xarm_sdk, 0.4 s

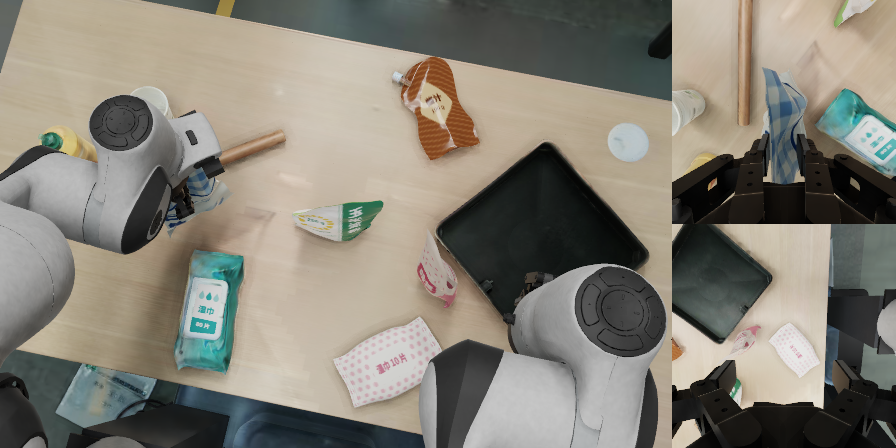R 326 -251 428, -4 -2 -100, -100 0 4, 85. L 461 253 209, 1 2 -100, -78 -62 -2, 24. Camera 258 -43 1300, 18 4 -98, 22 -98 0
right.set_servo_cartesian([325.6, -250.8, 427.9, 177.7, -1.1, -89.9])
right.set_gripper_position(849)
left.set_servo_cartesian([461.1, 252.7, 209.5, -178.8, 0.8, -51.3])
left.set_gripper_position(242)

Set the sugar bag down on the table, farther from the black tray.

left.set_servo_cartesian([430.0, 303.8, 232.6, -180.0, 0.4, -51.6])
left.set_gripper_position(4)
